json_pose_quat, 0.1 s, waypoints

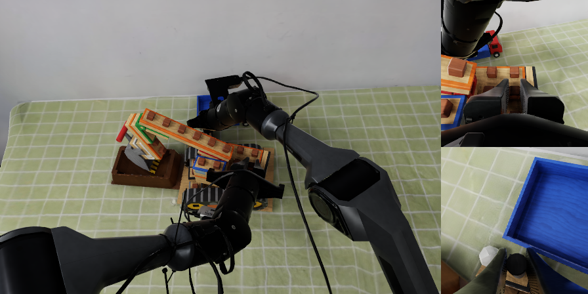R 506 75 51, 38 45 -81, 43 -86 -28, 18. L 338 -32 131, 83 -22 -51, -26 -97 -1, 13. Camera 13 -3 711, 54 5 -84, 1 -100 -5
{"right": {"position": [0.506, 0.075, 0.051], "rotation": [0.195, -0.934, -0.179, -0.241], "gripper": 0.018}, "left": {"position": [0.338, -0.032, 0.131], "rotation": [0.063, 0.860, -0.116, 0.493], "gripper": 0.013}}

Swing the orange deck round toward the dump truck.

{"right": {"position": [0.501, 0.076, 0.052], "rotation": [0.213, -0.923, -0.156, -0.279], "gripper": 0.003}, "left": {"position": [0.338, -0.033, 0.131], "rotation": [0.064, 0.860, -0.117, 0.492], "gripper": 0.000}}
